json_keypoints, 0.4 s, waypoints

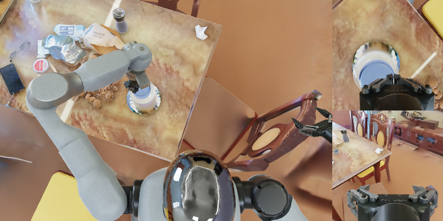R 299 -473 300, 76 29 -58, 37 -93 1, 102. L 467 193 131, -7 13 -99, -43 89 15, 4. Camera -12 57 1337, 31 0 -95, -3 -100 0
{"right": {"points": [206.9, -507.7, 369.1, 276.3, -416.0, 299.2, 320.9, -529.3, 300.8]}, "left": {"points": [474.8, 177.1, 250.1, 461.5, 203.1, 133.1, 471.6, 181.9, 129.7]}}

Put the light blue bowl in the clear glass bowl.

{"left": {"points": [473.1, 173.5, 235.9, 462.1, 197.9, 118.5, 470.5, 180.0, 115.7]}}
